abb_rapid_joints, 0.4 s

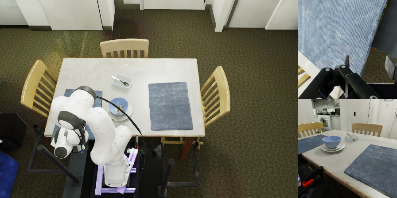R joints 49 11 25 -157 -107 146 64, 147 349 45, 55 19 -81, -77 -27 -58, 60. Camera -462 -212 1563, 54 1 -84, 4 -100 1
MoveAbsJ [49.0,11.1,25.1,-157.2,-106.8,145.9,64.5], vmax, fine, tool0;
g_MoveTo 59.9;

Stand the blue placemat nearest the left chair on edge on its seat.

MoveAbsJ [48.2,11.0,25.5,-157.2,-106.9,146.0,64.2], vmax, fine, tool0;
g_MoveTo 60.4;
